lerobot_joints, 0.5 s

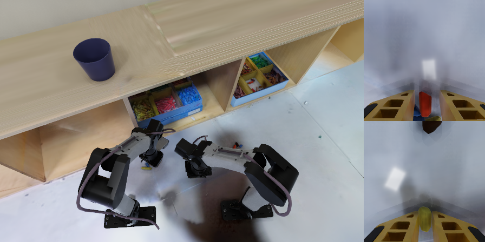R joints 49 90 45 -44 -1 49, 154 -44 14, -1 3 -100, 1 -100 -3, 10. L joints -21 91 46 -45 0 13, 227 144 13, 0 1 -100, -57 -82 -1, 22. Camera -99 31 913, 50 -3 -86, -6 -100 0
{"right_j1.pos": 49.4, "right_j2.pos": 90.1, "right_j3.pos": 45.5, "right_j4.pos": -44.5, "right_j5.pos": -0.8, "right_j6.pos": 49.0, "right_grip.pos": 11, "left_j1.pos": -21.2, "left_j2.pos": 91.3, "left_j3.pos": 46.4, "left_j4.pos": -45.1, "left_j5.pos": 0.2, "left_j6.pos": 13.3, "left_grip.pos": 23}

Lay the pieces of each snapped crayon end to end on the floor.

{"right_j1.pos": 49.4, "right_j2.pos": 90.1, "right_j3.pos": 45.4, "right_j4.pos": -44.5, "right_j5.pos": -0.8, "right_j6.pos": 49.0, "right_grip.pos": 0, "left_j1.pos": -21.2, "left_j2.pos": 91.4, "left_j3.pos": 46.4, "left_j4.pos": -45.5, "left_j5.pos": -0.3, "left_j6.pos": 13.3, "left_grip.pos": 24}
